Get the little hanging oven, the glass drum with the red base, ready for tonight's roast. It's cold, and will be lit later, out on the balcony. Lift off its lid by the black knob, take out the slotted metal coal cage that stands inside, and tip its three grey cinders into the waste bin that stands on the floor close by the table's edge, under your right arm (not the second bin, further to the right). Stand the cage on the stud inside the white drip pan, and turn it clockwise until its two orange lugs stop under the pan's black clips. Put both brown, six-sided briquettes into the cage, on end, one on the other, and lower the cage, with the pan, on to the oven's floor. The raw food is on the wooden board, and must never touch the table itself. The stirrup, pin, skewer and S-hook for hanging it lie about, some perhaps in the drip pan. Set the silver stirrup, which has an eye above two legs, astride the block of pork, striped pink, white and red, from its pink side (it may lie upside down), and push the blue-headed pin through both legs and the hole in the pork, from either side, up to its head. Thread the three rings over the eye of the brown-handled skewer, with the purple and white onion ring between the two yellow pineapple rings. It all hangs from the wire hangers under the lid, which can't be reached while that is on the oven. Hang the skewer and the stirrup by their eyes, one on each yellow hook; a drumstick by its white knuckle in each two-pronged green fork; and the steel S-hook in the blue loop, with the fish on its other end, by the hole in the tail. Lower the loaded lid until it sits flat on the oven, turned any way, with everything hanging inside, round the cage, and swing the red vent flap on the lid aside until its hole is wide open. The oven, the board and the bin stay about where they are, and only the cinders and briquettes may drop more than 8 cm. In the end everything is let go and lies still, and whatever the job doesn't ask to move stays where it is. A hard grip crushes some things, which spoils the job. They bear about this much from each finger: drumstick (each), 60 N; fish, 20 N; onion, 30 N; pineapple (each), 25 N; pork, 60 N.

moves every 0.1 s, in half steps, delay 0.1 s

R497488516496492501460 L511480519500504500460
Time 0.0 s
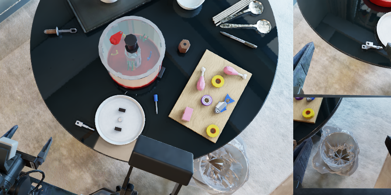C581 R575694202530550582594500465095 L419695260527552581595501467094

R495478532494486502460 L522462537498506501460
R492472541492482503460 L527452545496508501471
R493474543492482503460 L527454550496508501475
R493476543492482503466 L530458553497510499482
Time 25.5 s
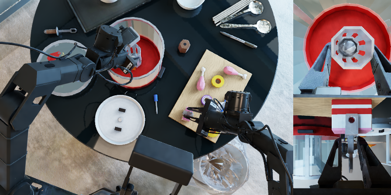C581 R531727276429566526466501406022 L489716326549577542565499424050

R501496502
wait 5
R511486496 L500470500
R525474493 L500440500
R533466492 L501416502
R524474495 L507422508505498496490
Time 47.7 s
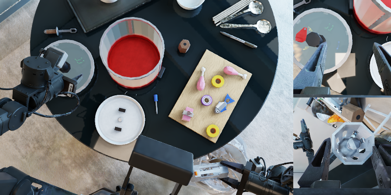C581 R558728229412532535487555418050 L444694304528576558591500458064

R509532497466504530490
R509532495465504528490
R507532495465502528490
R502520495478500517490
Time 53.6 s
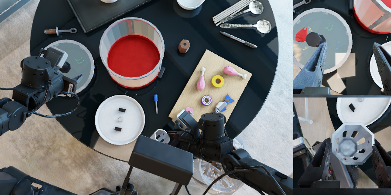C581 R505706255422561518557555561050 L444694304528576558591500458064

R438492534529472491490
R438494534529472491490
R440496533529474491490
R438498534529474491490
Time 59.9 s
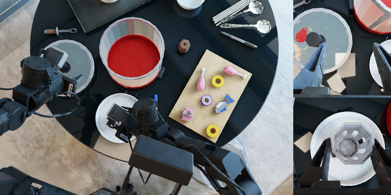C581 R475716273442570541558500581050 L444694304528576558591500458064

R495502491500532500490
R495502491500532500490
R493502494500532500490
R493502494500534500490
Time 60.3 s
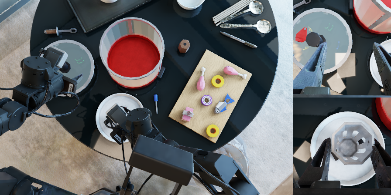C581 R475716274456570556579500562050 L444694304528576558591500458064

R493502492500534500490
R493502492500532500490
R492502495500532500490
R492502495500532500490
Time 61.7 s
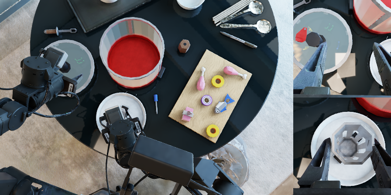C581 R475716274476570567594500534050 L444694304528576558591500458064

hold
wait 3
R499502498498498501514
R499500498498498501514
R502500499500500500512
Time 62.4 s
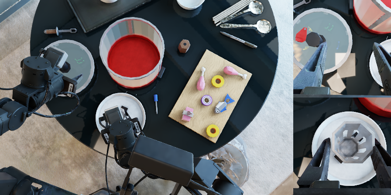C581 R474717273474571566593500536062 L444694304528576558591500458064

R505492507
R505492507
R504494505
R503496503
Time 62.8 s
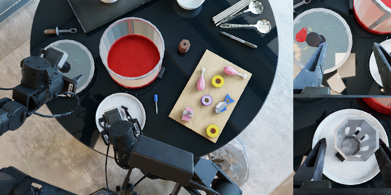C581 R474717273474571566593501536063 L444694304528576558591500458064

R503498501
R501498502
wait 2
R508476482
R516452462
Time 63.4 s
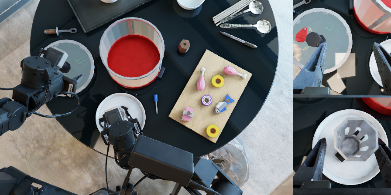C581 R475717272475571566594500535063 L444694304528576558591500458064

R531452450494494496500
R543468448488490492500
R561502456482488485500
R566520465479486484500
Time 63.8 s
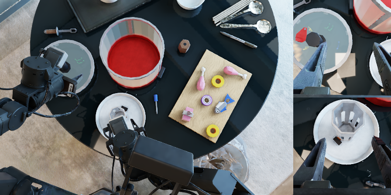C581 R483709263475576560591498540063 L444694304528576558591500458064

R559526476480488486500
R561526475480488486500
R563524468477486485500
R556522473482488485500
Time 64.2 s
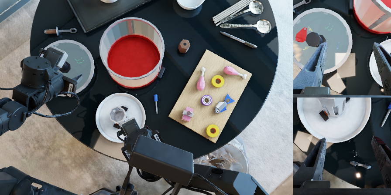C581 R494715257478586546587496549063 L444694304528576558591500458064

R554522474482488485500
R559524470477486485500
R556522473480488486500
R557520475481490488500
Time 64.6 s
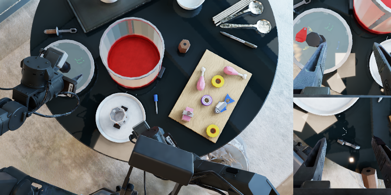C581 R505719252483593533582495557063 L444694304528576558591500458064

R559522470478486487500
R556522473480488486500
R554520474482490485495
R554520474481488488495
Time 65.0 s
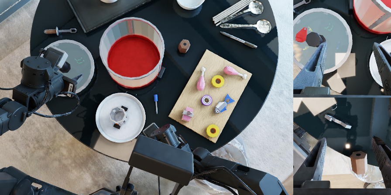C581 R515723247489598519576496564062 L444694304528576558591500458064

R552520474481488488500
R533512486489494493500
R523510487492496495500
R525510487492494495500
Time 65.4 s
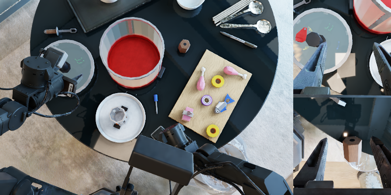C581 R522725243494599510572498569059 L444694304528576558591500458064

R526512484489494493500
R523510487492496495500
R517508489492496496500
R515508490494496496500
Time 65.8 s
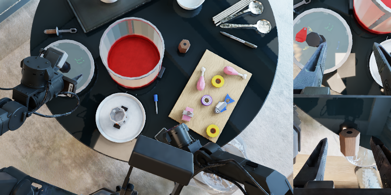C581 R527727241497600505570499571059 L444694304528576558591500458064

R515508490494496496500
R514508491494496496500
R516508492492496496500
R511506494495498498500
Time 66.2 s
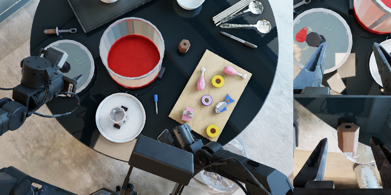C581 R529728239499600501568500573059 L444694304528576558591500458064

R505502496
R499502498
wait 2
R500520496
R502536493
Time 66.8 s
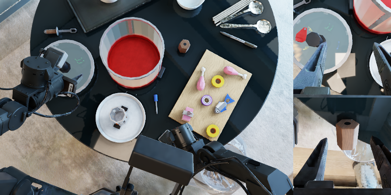C581 R530729240499600501568499573059 L444694304528576558591500458064

R505542490498498501500
R505532490
R504524494
R500522496
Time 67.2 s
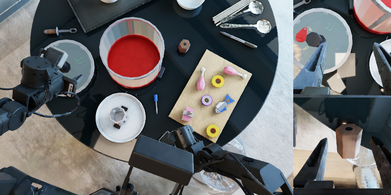C581 R530735239499600501568500574059 L444694304528576558591500458064

R500522496
R500514496
R501514497
R500516500
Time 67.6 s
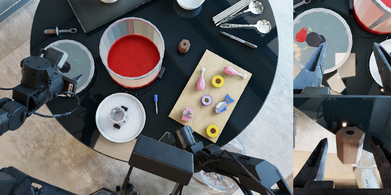C581 R530737238499600501568500574059 L444694304528576558591500458064

R501518497
R500518496
R501512497497498499460
R501506497497498499460
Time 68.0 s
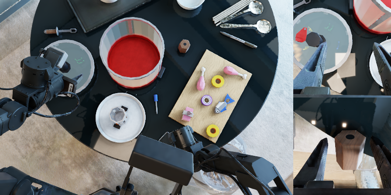C581 R531740238499600501568500574046 L444694304528576558591500458064

R499504498500498500469
R499502498500500500476
R500502500500500500476
R500502500500500500476
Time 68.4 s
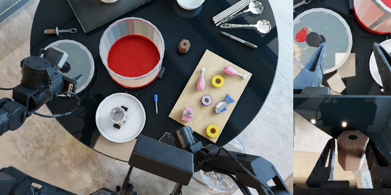C581 R531740238499600500567500574039 L444694304528576558591500458064

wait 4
R498470501
R495440504
R481422511507494512490
R467422527515492524490
R464440528516492532490
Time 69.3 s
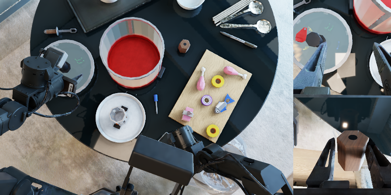C581 R528730239493600503565503576039 L444694304528576558591500458064

R462456531517490534490
R463464533519492534490
R464466528518492532490
R461466527517490534490
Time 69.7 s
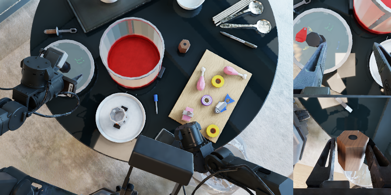C581 R518721246465593514557509582039 L444694304528576558591500458064

R460466530517490534490
R462466531519492534490
R462464529519490534490
R461466527516490532490
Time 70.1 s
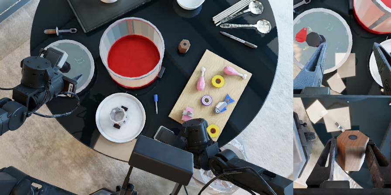C581 R510716251446581520549511586039 L444694304528576558591500458064

R462468529516490532490
R460468530517490534490
R461468532517492534490
R460468530516490532490
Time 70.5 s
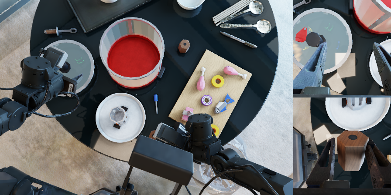C581 R501708258424560525539512591039 L444694304528576558591500458064

R460468530516490532490
R460470530517490534490
R461468532519490534490
R460470530518490532490
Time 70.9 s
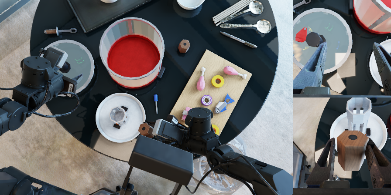C581 R494703262412541524531510595039 L444694304528576558591500458064

R458468530517492534490
R457466529517490534490
R455466527517488534490
R455464529517490534490
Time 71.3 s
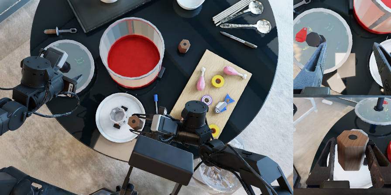C581 R485697268403516521522505598039 L444694304528576558591500458064

R455464529517490534490
R472478517512494521490
R488492507505498507490
R497494499
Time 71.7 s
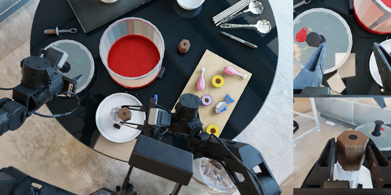C581 R480694272402500518518500598039 L444694304528576558591500458064

R499492498
R499492498
R499492498
R499492498
R499494498
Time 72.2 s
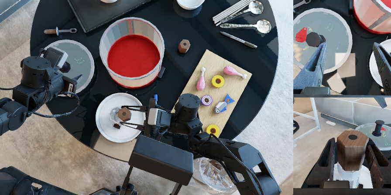C581 R480693271402500517517500598039 L444694304528576558591500458064

hold
hold
hold
R489514504
R477524506
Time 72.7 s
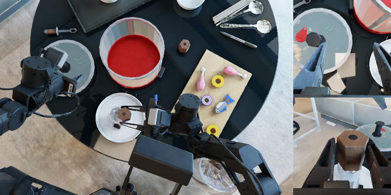C581 R480693272402500517517500598039 L444694304528576558591500458064

R479524506
R480526503
R484520508
R484516508
